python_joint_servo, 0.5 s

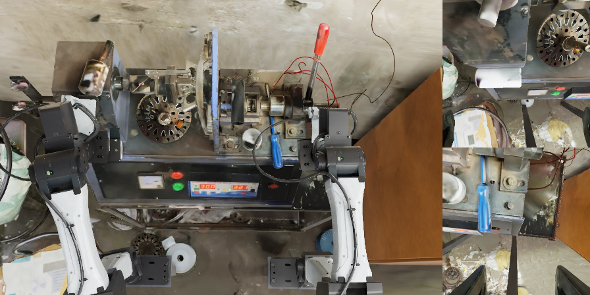R joints 2 76 76 -71 -2 -4, 278 -217 206, 31 4 -95, 10 -99 0, 53. L joints 13 77 98 -84 5 12, 276 276 307, 47 2 -89, 0 -100 -2, 98. Camera 6 -4 1342, 24 0 -97, 2 -100 0
right.servo_j([0.029, 1.331, 1.324, -1.246, -0.029, -0.068])
right.gripper.move(0.053)
left.servo_j([0.220, 1.345, 1.714, -1.461, 0.088, 0.206])
left.gripper.move(0.098)

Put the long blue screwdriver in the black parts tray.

right.servo_j([0.268, 1.501, 1.054, -0.880, 0.039, 0.148])
right.gripper.move(0.052)
